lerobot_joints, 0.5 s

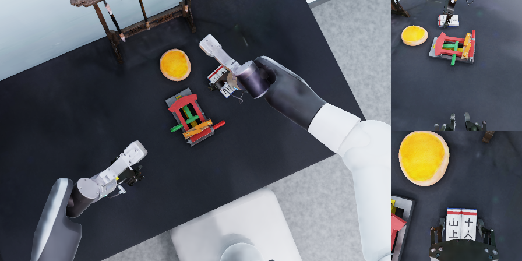R joints 72 19 -93 -48 94 48 -12, 604 -120 17, 34 15 -93, 40 -92 0, 68. L joints -81 64 101 -96 -48 30 -39, 427 215 101, 18 -47 -86, -93 -37 0, 20. Camera 332 64 1274, 11 -4 -99, -34 -94 0
{"right_j1.pos": 72.1, "right_j2.pos": 19.1, "right_j3.pos": -93.5, "right_j4.pos": -47.6, "right_j5.pos": 94.4, "right_j6.pos": 48.0, "right_j7.pos": -11.9, "right_grip.pos": 98, "left_j1.pos": -80.5, "left_j2.pos": 64.1, "left_j3.pos": 101.1, "left_j4.pos": -96.4, "left_j5.pos": -47.7, "left_j6.pos": 30.5, "left_j7.pos": -38.7, "left_grip.pos": 29}

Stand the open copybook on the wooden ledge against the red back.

{"right_j1.pos": 72.1, "right_j2.pos": 19.0, "right_j3.pos": -93.6, "right_j4.pos": -47.4, "right_j5.pos": 94.3, "right_j6.pos": 47.9, "right_j7.pos": -11.6, "right_grip.pos": 39, "left_j1.pos": -80.4, "left_j2.pos": 58.6, "left_j3.pos": 100.6, "left_j4.pos": -92.7, "left_j5.pos": -48.1, "left_j6.pos": 30.8, "left_j7.pos": -38.5, "left_grip.pos": 58}
